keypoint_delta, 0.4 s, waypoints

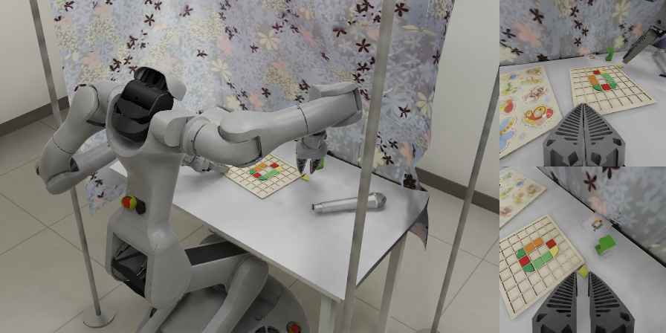R 198 1187 1712, -4 93 37, 100 1 9, 27. L -86 1215 1760, 67 61 42, 53 0 -85, 0. Camera 1234, 0 56 83, 100 0 0

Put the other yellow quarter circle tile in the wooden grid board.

R503500502505502497496501497 L500500500500500500500500500
